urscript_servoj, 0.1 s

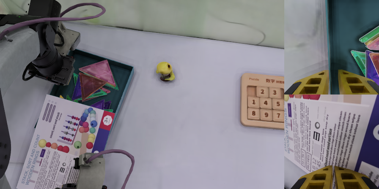R joints 78 102 47 2 13 72, 117 159 22, 34 53 -78, 13 -85 -51, 2. L joints 1 113 77 -50 1 13, 376 234 30, 9 -2 -100, -21 -98 0, 11. Camera 56 -2 817, 35 4 -94, 11 -99 0
servoj([1.3697, 1.7788, 0.8144, 0.0364, 0.2270, 1.2614]) # right
rq_move(249) # right
servoj([0.0198, 1.9721, 1.3505, -0.8657, 0.0153, 0.2324]) # left
rq_move(226) # left

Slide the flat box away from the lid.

servoj([1.3686, 1.7761, 0.8151, 0.0086, 0.2218, 1.2637]) # right
servoj([0.0045, 2.0442, 1.4997, -0.8796, 0.0224, 0.1638]) # left
rq_move(255) # left
